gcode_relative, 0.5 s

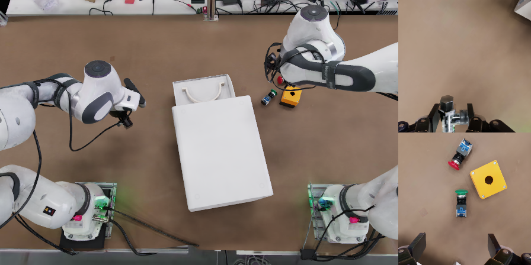R 465 -261 202, 0 0 -100, -70 -71 0, 84. L 307 361 148, -6 9 -99, -80 -61 -1, 37. Camera -43 38 1056, 32 2 -95, 0 -100 -2

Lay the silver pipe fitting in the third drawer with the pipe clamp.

T2 G91 G1 X31.8 Y-59.2 Z22.4 A-0.3 B0.1 C15.3 S0.3
